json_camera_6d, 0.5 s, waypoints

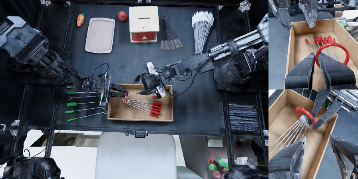R 10 -7 721, -78 31 54, -39 -92 -4, 39. L -40 19 757, 98 18 12, -15 96 -25, 5. Camera 831, -1 -25 -97
{"right": {"position": [0.010, -0.007, 0.721], "rotation": [-0.488, 0.241, -0.839, -0.393, -0.919, -0.035], "gripper": 0.039}, "left": {"position": [-0.040, 0.019, 0.757], "rotation": [0.156, -0.229, -0.961, -0.147, 0.957, -0.252], "gripper": 0.005}}

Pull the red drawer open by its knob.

{"right": {"position": [0.071, -0.146, 0.747], "rotation": [-0.524, 0.800, -0.292, -0.707, -0.599, -0.376], "gripper": 0.040}, "left": {"position": [-0.038, 0.035, 0.782], "rotation": [0.544, -0.012, -0.839, -0.379, 0.889, -0.258], "gripper": 0.000}}
